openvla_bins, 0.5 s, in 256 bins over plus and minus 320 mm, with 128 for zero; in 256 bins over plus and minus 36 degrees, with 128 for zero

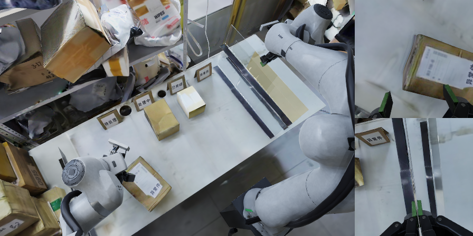R 392 -250 1029, -18 24 95, 87 -42 27, 3. L -228 225 920, 13 24 96, 95 24 -19, 88. Camera 1106, 0 -41 -91

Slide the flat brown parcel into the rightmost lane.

128 128 128 128 128 128 0 130 154 118 167 163 194 255
